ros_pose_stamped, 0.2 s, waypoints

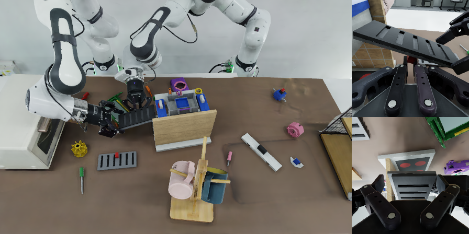R 516 -226 125, -18 74 -64, -98 -14 12, 87. L 487 -167 118, 94 15 -30, 16 -99 1, 12. Camera 1031 -35 884, -58 3 -81, 1 100 2
right_pose: {position: {x: 0.5160, y: -0.2260, z: 0.1255}, orientation: {x: -0.669, y: 0.611, z: 0.351, w: 0.234}}
right_gripper: {position: 0.0875}
left_pose: {position: {x: 0.4866, y: -0.1670, z: 0.1184}, orientation: {x: -0.804, y: -0.067, z: -0.589, w: 0.045}}
left_gripper: {position: 0.0121}

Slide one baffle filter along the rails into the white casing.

right_pose: {position: {x: 0.5127, y: -0.2197, z: 0.1184}, orientation: {x: -0.672, y: 0.608, z: 0.349, w: 0.237}}
right_gripper: {position: 0.0880}
left_pose: {position: {x: 0.4866, y: -0.1670, z: 0.1183}, orientation: {x: -0.804, y: -0.066, z: -0.589, w: 0.046}}
left_gripper: {position: 0.0000}
